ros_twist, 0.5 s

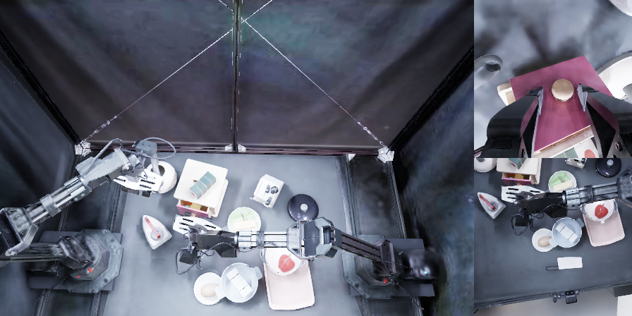R 142 133 59, 53 25 -81, 15 91 38, 38. L 166 274 222, 3 -3 -100, 26 97 -3, 28. Camera -220 1 1242, 45 -1 -89, 2 -100 2

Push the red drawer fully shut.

right_twist: {linear: {x: 0.026, y: -0.008, z: 0.002}, angular: {x: 0.00, y: 0.00, z: 0.00}}
right_gripper: {position: 0.037}
left_twist: {linear: {x: 0.000, y: 0.000, z: 0.000}, angular: {x: 0.00, y: 0.00, z: 0.00}}
left_gripper: {position: 0.028}
